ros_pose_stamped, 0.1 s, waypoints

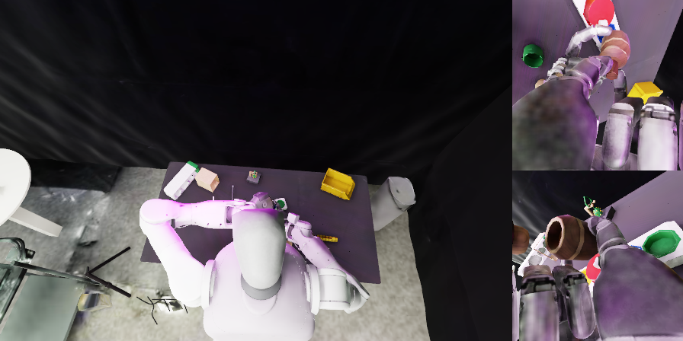R 426 -34 111, 92 34 19, 32 -94 12, 44, tips -48 -70 200, -47 -128 201, -25 -78 97, -4 -80 91, 14 -85 82. L 391 -8 178, 46 3 -89, 53 -81 24, 10, tips -38 93 189, -39 113 191, -22 83 95, -3 85 90, 15 90 78. Camera -93 -1 1357, 50 3 -87, 4 -100 -1
right_pose: {position: {x: 0.4264, y: -0.0342, z: 0.1110}, orientation: {x: -0.619, y: -0.152, z: -0.765, w: 0.089}}
right_gripper: {position: 0.0444}
right_thumb: {thumb_x: -0.0475, thumb_y: -0.0696, thumb_z: 0.1996}
right_index: {index_x: -0.0474, index_y: -0.1276, index_z: 0.2007}
right_middle: {middle_x: -0.0254, middle_y: -0.0784, middle_z: 0.0969}
right_ring: {ring_x: -0.0044, ring_y: -0.0800, ring_z: 0.0906}
right_little: {little_x: 0.0141, little_y: -0.0845, little_z: 0.0817}
left_pose: {position: {x: 0.3908, y: -0.0080, z: 0.1780}, orientation: {x: 0.924, y: 0.300, z: 0.230, w: 0.057}}
left_gripper: {position: 0.0095}
left_thumb: {thumb_x: -0.0380, thumb_y: 0.0926, thumb_z: 0.1886}
left_index: {index_x: -0.0394, index_y: 0.1125, index_z: 0.1907}
left_middle: {middle_x: -0.0222, middle_y: 0.0833, middle_z: 0.0954}
left_ring: {ring_x: -0.0031, ring_y: 0.0849, ring_z: 0.0896}
left_little: {little_x: 0.0153, little_y: 0.0900, little_z: 0.0781}

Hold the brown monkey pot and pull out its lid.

right_pose: {position: {x: 0.4291, y: -0.1294, z: 0.1303}, orientation: {x: -0.618, y: -0.153, z: -0.766, w: 0.086}}
right_gripper: {position: 0.0300}
right_index: {index_x: -0.0474, index_y: -0.1275, index_z: 0.2007}
left_pose: {position: {x: 0.3904, y: -0.0083, z: 0.1780}, orientation: {x: 0.924, y: 0.303, z: 0.227, w: 0.055}}
left_gripper: {position: 0.0000}
left_thumb: {thumb_x: -0.0383, thumb_y: 0.0916, thumb_z: 0.1890}
